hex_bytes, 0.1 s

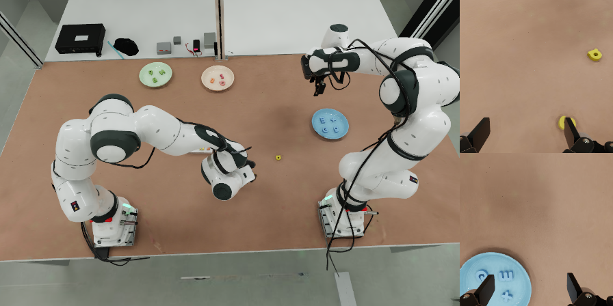R 427 1015 878, -1 100 -1, -7 1 100, 89. L 64 1140 486, 27 77 58, 92 -2 -40, 89. Camera 1197, 0 89 45, 100 0 0

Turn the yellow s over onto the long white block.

80080080080080080000A8088518097B4823856000
